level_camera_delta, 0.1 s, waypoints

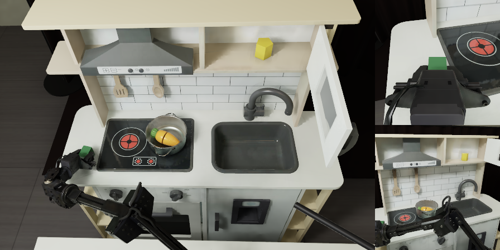R -335 803 526, 25 44 86, 96 0 -27, 26. Camera 830, -4 79 61, 100 5 0

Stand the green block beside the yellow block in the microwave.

R547425495499501502474
